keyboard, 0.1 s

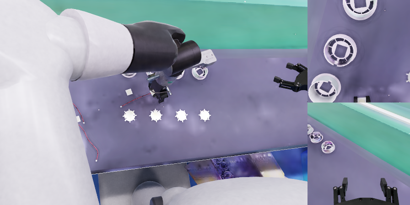R 549 570 269, -55 57 60, 74 0 68, 69. L 143 695 221, -1 100 -1, 46 0 -89, 17. Camera 707, 19 95 25, 98 -20 0

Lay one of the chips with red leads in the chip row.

L> x2
